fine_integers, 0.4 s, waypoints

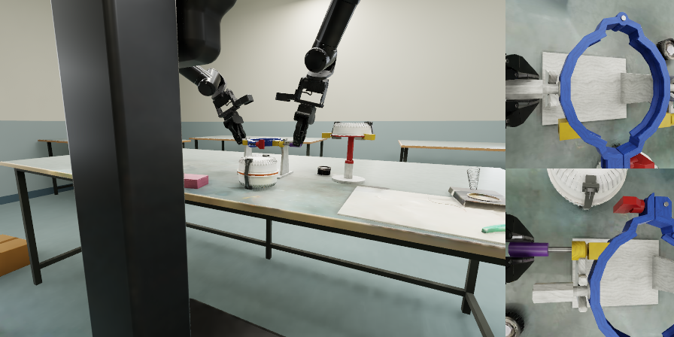R 446 -151 140, 0 23 -97, 100 -2 -1, 16. L 501 132 133, 1 -44 -90, -100 2 -2, 21. Camera -479 -451 212, 87 47 -18, 47 -88 0
44623,-15056,13991,-21177,-20711,-2447,1582,50140,13176,13286,19551,-19965,4697,2098

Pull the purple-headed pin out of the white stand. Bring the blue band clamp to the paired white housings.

44633,-16212,14033,-21239,-20712,-2433,0,50140,13176,13286,19536,-19958,4702,0
